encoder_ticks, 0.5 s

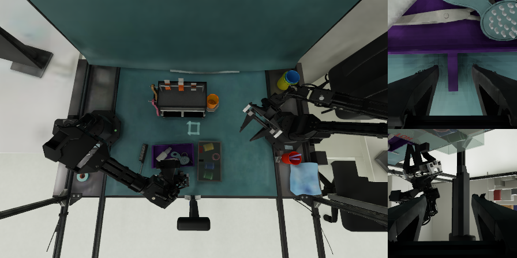R joints -28 -34 55 60 66 78, -51 -207 209, -61 55 -57, -67 -75 -1, 45. L joints -37 33 -2 19 74 -137, -208 91 28, 38 0 -93, 4 -100 2, 34. Camera -154 5 783, 21 -1 -98, 1 -100 1
1734,1664,2677,2735,2803,2938,45,1624,2420,2022,2259,2892,484,34

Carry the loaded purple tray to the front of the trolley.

1734,1664,2677,2735,2803,2938,46,1627,2433,2030,2263,2891,478,34
